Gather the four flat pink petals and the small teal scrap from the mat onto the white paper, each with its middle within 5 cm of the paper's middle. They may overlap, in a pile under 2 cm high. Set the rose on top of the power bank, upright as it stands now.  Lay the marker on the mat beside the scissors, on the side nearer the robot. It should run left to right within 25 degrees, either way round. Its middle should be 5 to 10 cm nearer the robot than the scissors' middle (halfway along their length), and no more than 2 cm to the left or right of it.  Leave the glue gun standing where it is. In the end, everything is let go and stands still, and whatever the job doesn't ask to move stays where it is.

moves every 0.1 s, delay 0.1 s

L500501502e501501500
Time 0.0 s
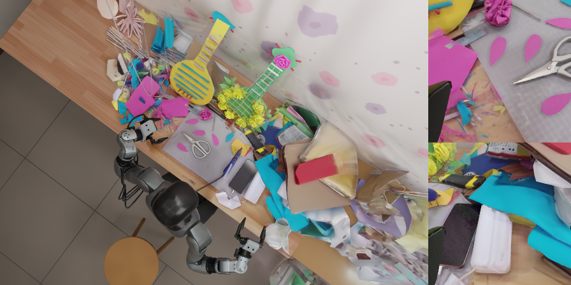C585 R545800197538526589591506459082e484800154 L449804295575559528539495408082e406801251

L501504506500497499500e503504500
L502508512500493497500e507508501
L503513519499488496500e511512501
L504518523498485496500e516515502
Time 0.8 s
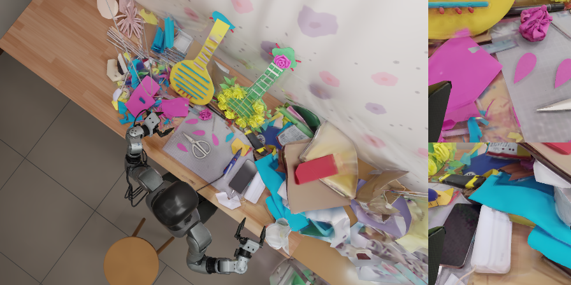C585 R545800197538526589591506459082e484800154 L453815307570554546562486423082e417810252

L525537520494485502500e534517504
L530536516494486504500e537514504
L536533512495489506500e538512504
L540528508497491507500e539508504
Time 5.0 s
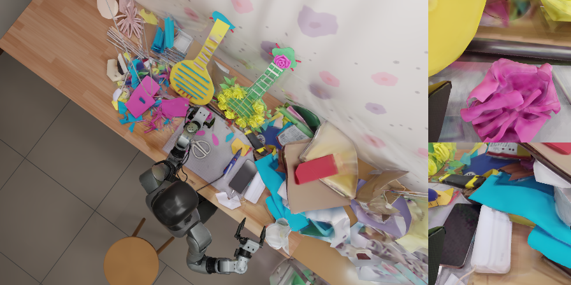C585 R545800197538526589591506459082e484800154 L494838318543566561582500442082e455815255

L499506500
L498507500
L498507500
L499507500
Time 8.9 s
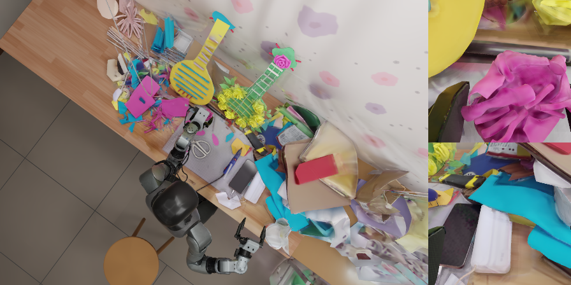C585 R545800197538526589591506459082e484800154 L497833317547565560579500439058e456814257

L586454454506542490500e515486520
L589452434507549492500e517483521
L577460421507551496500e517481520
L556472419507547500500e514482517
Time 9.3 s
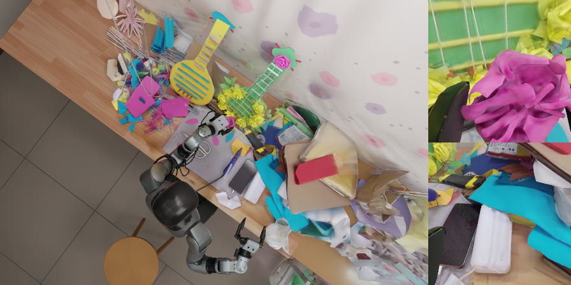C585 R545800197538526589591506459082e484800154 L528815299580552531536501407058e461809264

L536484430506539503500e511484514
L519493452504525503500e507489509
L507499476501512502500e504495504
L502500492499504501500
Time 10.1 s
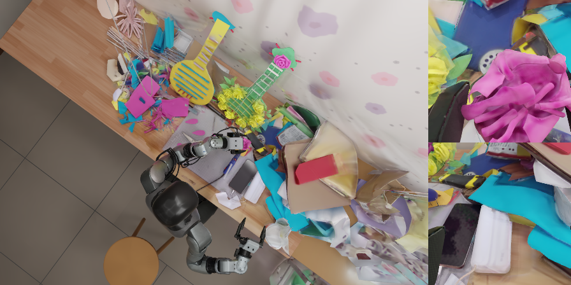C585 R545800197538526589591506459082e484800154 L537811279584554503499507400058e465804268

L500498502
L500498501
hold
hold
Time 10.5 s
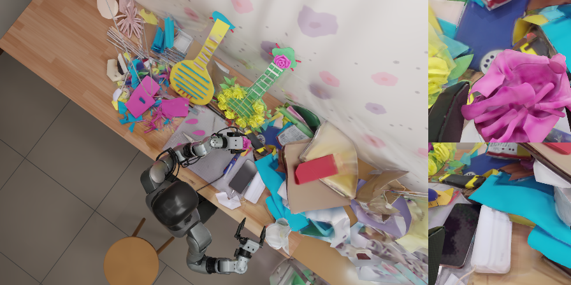C585 R545800197538526589591506459082e484800154 L537811279584554503499507400058e465804268

L503501496500502500500e501500499
L510505484499506501500e505499497
L518511466498512502500e510497493
L524517447497518504500e515496490
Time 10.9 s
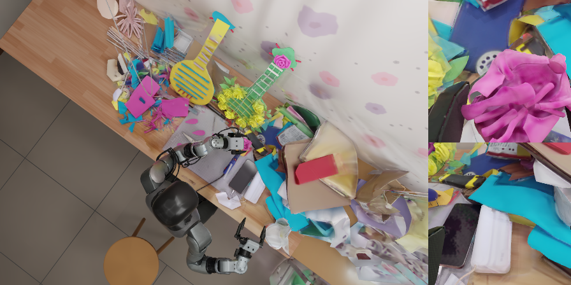C585 R545800197538526589591506459082e484800154 L540812275584555497493505400058e467804267

L527521433497523505500e519494486
L524525424498526507500e521492484
L519528421499527507500e521491482
L511530422500526508500e520491481
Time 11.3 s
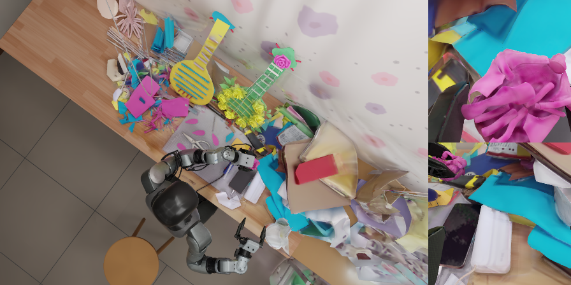C585 R545800197538526589591506459082e484800154 L549819250575560472464501407058e473801262

L505530428502524507500e518491481
L500528438503521506500e515491481
L497524451504517505500e512492484
L496519464503513504500e509493487
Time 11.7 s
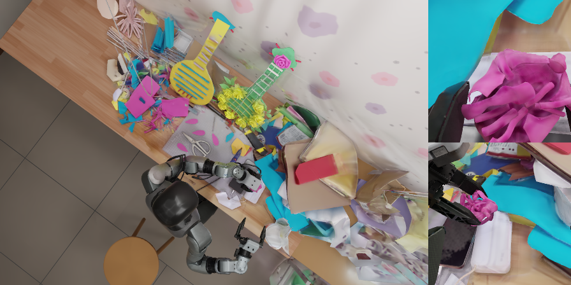C585 R545800197538526589591506459082e484800154 L551828227561566455441499419058e479798256

L496513478502508502500e505496492
L498507489501504501500e502499496
L499502494
L500500497
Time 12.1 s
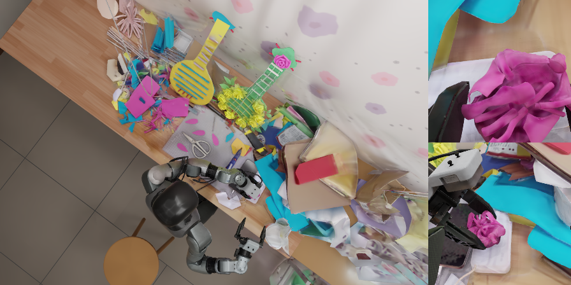C585 R545800197538526589591506459082e484800154 L550832222556568453436499423058e481797254

L500499497
L500499497
L500499497
L500499498
hold
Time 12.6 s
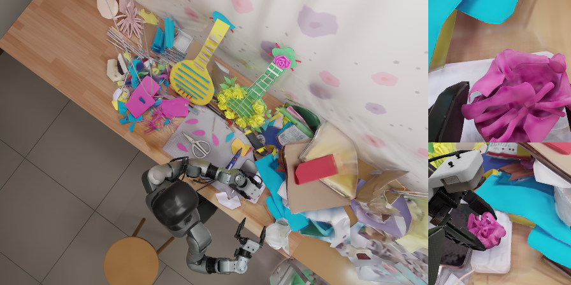C585 R545800197538526589591506459082e484800154 L550831221556568452435499424058e481797253

hold
L500504499e499501499
L500512499e498503497
L500517500e498504496
L499514501e498503497
L499507502
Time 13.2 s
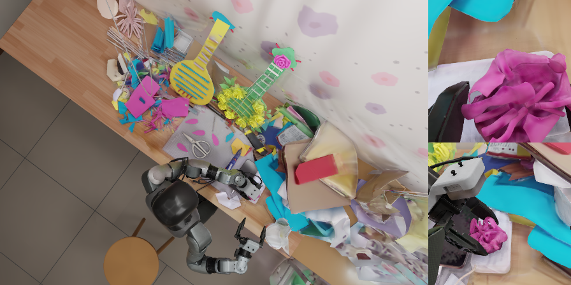C585 R545800197538526589591506459082e484800154 L550835221556567452435500424058e481797252

L499503501
L499503501
L499503501
L499503501
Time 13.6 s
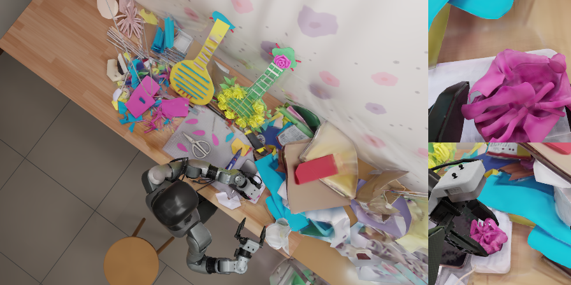C585 R545800197538526589591506459082e484800154 L550835221556567452435500424058e481797252

L499502501
L499502501
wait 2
L500500500500500500523
L500500500500500500523
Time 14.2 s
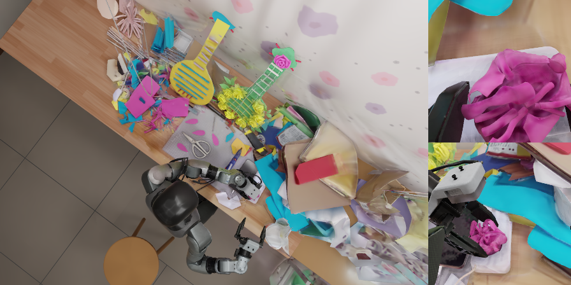C585 R545800197538526589591506459082e484800154 L550835221556567452435499424066e481798252

L499494501500500500514
L498488502
L497483502
L497481502
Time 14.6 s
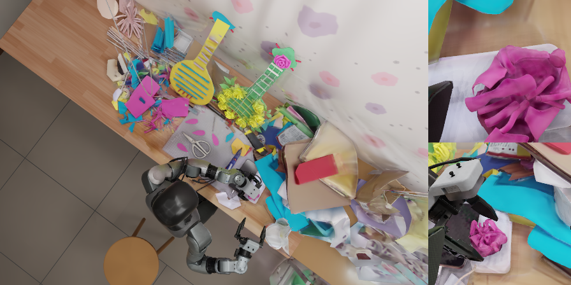C585 R545800197538526589591506459082e484800154 L549833222556568453435500424080e480797254

L498479501
L498479500
L499484500
L500491500
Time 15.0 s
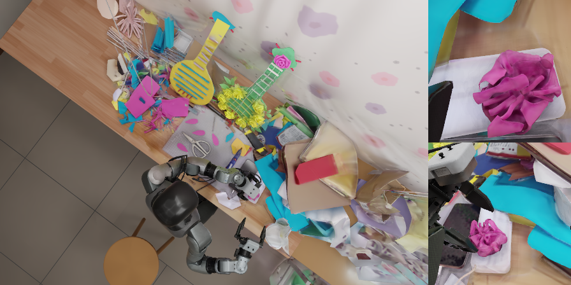C585 R545800197538526589591506459082e484800154 L548828223556568452435500424080e480797255

L501495500
L501496499
L501496499
L501496500
L501496500
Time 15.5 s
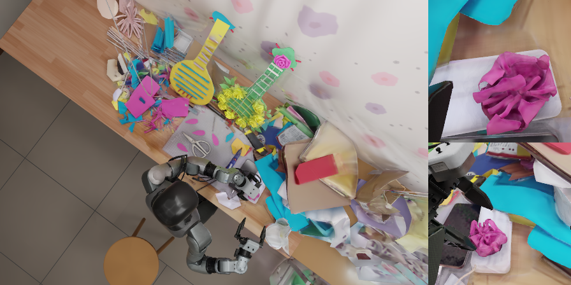C585 R545800197538526589591506459082e484800154 L548827223556568452435500424080e480797256

L501498500
hold
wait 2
L501497502498500499500e499501501
L503490508494500495500e495504506
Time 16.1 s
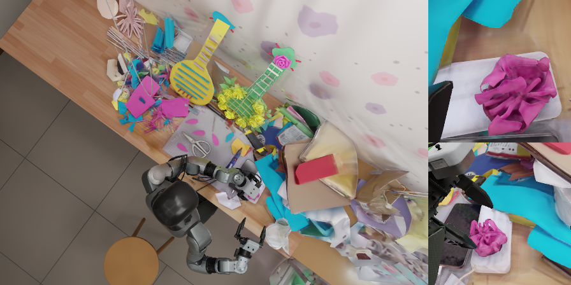C585 R545800197538526589591506459082e484800154 L548826223556567451435499424080e480797257

L504480519490500490500e488510513
L502471533488500484500e480514518
L497463546489500479500e474517521
L489459557494501475500e468518523
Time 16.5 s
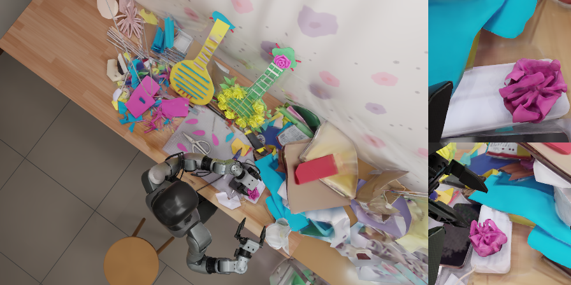C585 R545800197538526589591506459082e484800154 L548819233565551444435498424080e474800262

L478459563501502473500e464516522
L467465563509502475500e461514520
L460473558516502479500e462511517
L460480547519503484500e466507513
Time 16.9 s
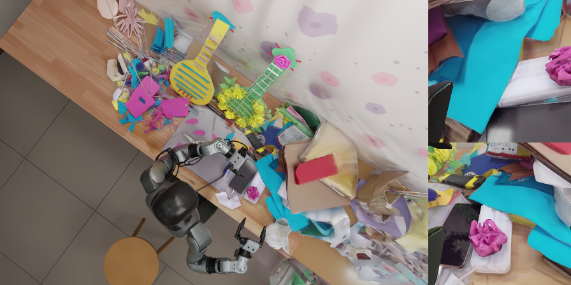C585 R545800197538526589591506459082e484800154 L538808256576535445436520426080e462805269

L465487535518503489500e473504509
L476493522513502494500e482502505
L488498510507501498500e491501502
L496501503503500500500
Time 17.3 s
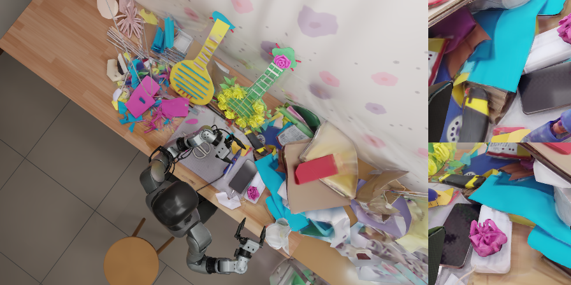C585 R545800197538526589591506459082e484800154 L529804265578536448437538432080e454807271

L498503501
L498503501
L498504501
L498504502
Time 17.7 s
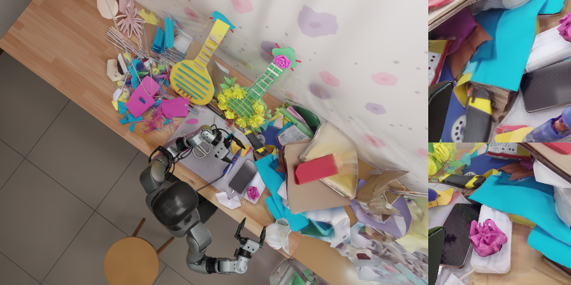C585 R545800197538526589591506459082e484800154 L529804265578536448437539433080e454807272

L499503501
hold
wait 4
L497503502e497501500
L491511507499498502500e490503499
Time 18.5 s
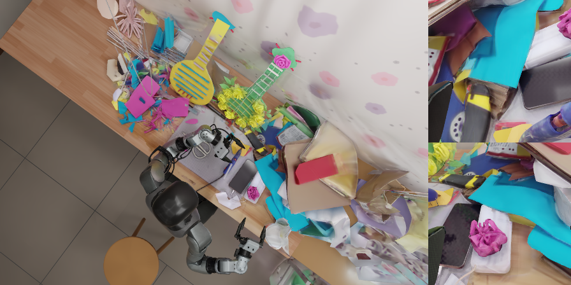C585 R545800197538526589591506459082e484800154 L528805265577537449437538432080e452807271

L481521513498496505500e481506498
L471529518497495507500e471507497
L460534520496494508500e463506496
L450537521496494510500e457504494
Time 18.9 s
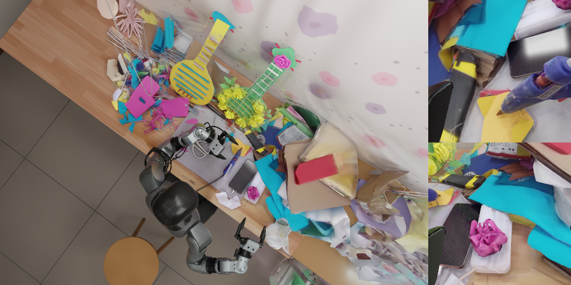C585 R545800197538526589591506459082e484800154 L518816271576544453438529427080e443809270

L442538519497494511500e453500491
L437535516498495512500e452495490
L433531512499496513500e451490489
L432525508500497513500e454484489
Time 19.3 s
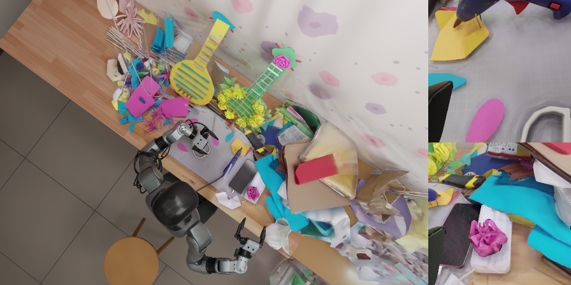C585 R545800197538526589591506459082e484800154 L494832276570556456440515422080e426807267

L434519504500498513500e458480489
L440512501500500512500e464478491
L447507499500501511500e471478492
L456503498500502509500e477480494
